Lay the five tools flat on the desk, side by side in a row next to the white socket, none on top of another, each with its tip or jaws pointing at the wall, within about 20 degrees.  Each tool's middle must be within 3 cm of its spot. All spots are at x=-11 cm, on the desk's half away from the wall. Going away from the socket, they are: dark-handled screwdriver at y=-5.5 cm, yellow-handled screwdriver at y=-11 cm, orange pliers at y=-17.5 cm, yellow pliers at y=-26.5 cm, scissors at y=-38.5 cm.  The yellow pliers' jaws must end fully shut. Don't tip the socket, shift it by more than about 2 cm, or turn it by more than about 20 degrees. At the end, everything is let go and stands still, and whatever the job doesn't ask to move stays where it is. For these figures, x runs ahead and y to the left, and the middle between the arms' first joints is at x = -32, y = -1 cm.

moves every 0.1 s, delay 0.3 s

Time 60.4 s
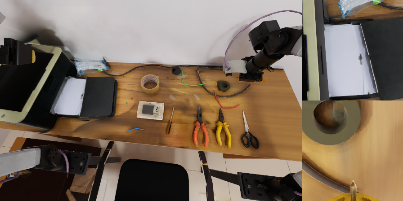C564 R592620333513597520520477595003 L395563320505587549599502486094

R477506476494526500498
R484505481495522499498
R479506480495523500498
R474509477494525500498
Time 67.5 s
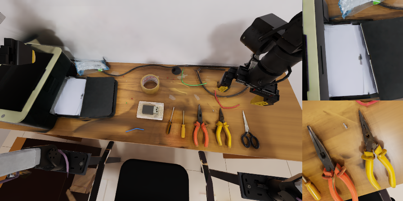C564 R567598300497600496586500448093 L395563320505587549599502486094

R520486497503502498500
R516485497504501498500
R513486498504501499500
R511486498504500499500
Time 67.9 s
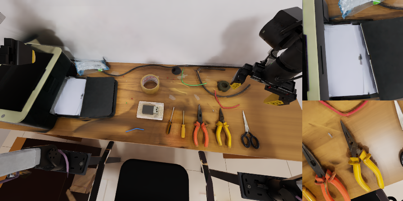C564 R576596300498600496582499443093 L395563320505587549599502486094

R511487498504500499500
R511487498504500499500
R511487499504501498500
R509488499504500498500
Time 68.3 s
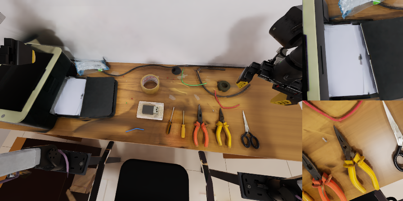C564 R579595300498600496580499440093 L395563320505587549599502486094

R505489499503499499500
R503489499504499499500
R502489499504499499500
R502489499504499499500
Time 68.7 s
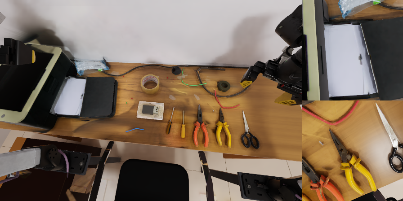C564 R582594299499600497579499439093 L395563320505587549599502486094

R502489499504499499500
R502490500503499499500
R501493501
R500496501
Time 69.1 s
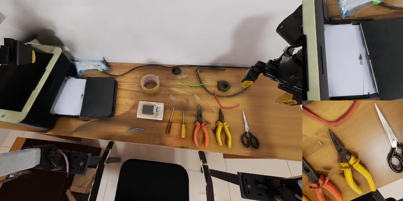C564 R582594299499600497579499439093 L395563320505587549599502486094

hold
hold
hold
hold
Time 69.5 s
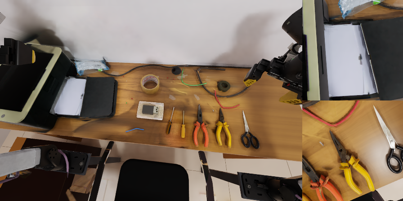C564 R583591299500600499580500439093 L395563320505587549599502486094

hold
hold
hold
hold
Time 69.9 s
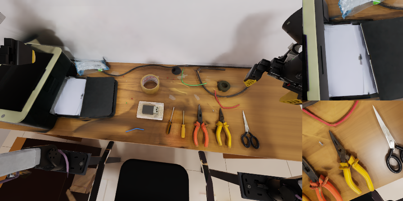C564 R583591299500600499580499440093 L395563320505587549599502486094

hold
hold
hold
hold
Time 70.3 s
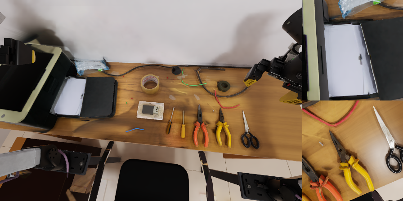C564 R583591299500600499580499440093 L395563320505587549599502486094

hold
hold
hold
hold
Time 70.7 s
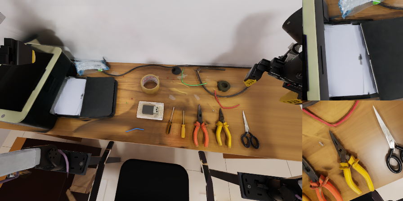C564 R583591299500600499580499440093 L395563320505587549599502486094

done
